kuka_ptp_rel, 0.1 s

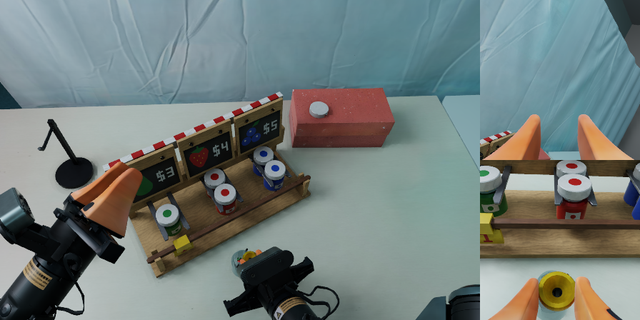R joints 69 94 -15 54 -50 -14, 229 -80 101, 80 35 -49, 42 -91 2, 29. L joints -46 61 -21 -6 -55 -25, 243 86 376, 73 -59 34, -68 -57 46, 29. Camera -13 -46 746, 59 -3 -80, -5 -100 0

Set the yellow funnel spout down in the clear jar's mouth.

R: PTP_REL {A1 -0.72, A2 1.22, A3 -0.39, A4 -1.35, A5 -0.41, A6 0.99}
R: GRIP(0.0)
L: GRIP(29.9)
